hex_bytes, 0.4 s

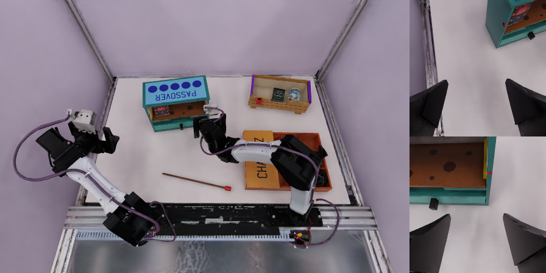R -12 826 530, -20 31 93, 98 6 19, 83. L -386 712 409, 19 43 88, 98 -1 -21, 90. Camera 954, -2 87 49, 100 2 0

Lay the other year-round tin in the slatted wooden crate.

7FF5AD8368728EB7D512380080080080080080000F
